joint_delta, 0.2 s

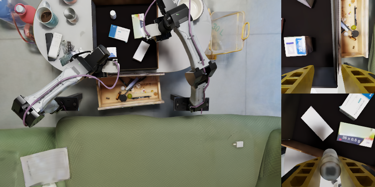R joints 27 130 132 -91 -19 -83, 362 -133 158, -14 30 -94, 93 36 -2, 27. L joints -48 92 73 -57 10 39, 203 112 128, 3 -29 -96, -100 -4 -2, 44. Camera 151 2 1101, -8 -7 -99, 1 -100 7

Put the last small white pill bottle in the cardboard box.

R548481475541502590495 L475462474479459464496
